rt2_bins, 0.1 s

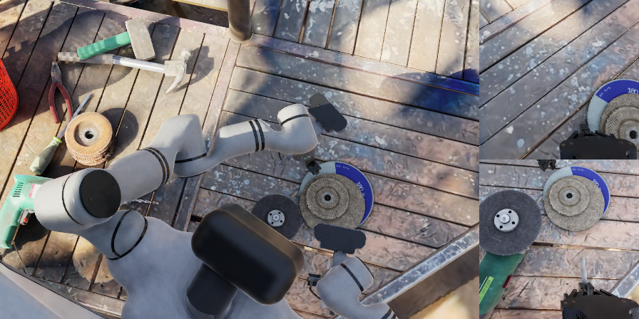R 207 -136 56, 14 6 -99, 42 -91 0, 9. L 425 57 33, 21 -6 -98, -29 -96 -1, 0. Camera -74 -106 1360, 29 21 -93, 58 -81 0

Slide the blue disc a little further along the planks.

0 128 128 128 128 128 128 255 130 128 125 126 127 142 255
